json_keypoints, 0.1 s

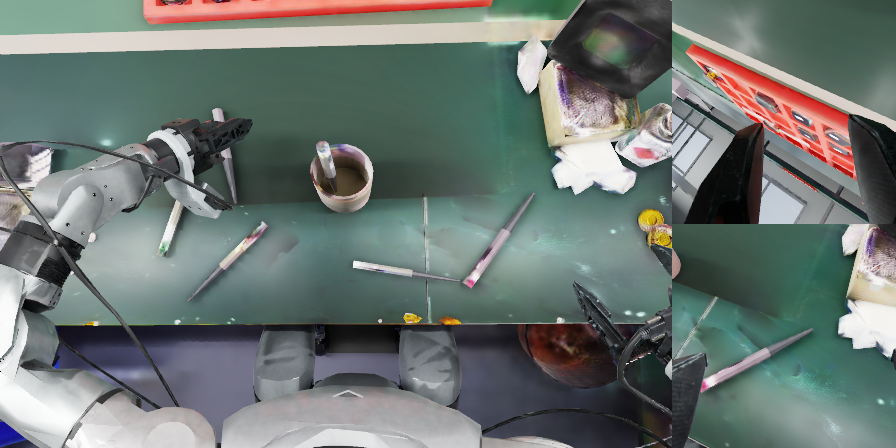R 164 -276 192, 74 32 -59, 40 -92 0, 82. L 357 145 95, 54 -57 -62, 22 81 -55, 35. Camera 156 -9 701, 12 4 -99, -1 -100 -4
{"right": {"points": [74.6, -314.8, 262.1, 143.3, -228.9, 191.8, 183.9, -322.7, 191.4]}, "left": {"points": [292.1, 212.9, 169.3, 362.9, 167.3, 79.5, 350.9, 122.6, 109.7]}}

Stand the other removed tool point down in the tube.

{"right": {"points": [74.6, -314.8, 262.1, 143.2, -228.9, 191.9, 183.9, -322.7, 191.5]}, "left": {"points": [306.4, 221.0, 170.6, 369.5, 193.7, 68.3, 366.7, 144.5, 95.1]}}
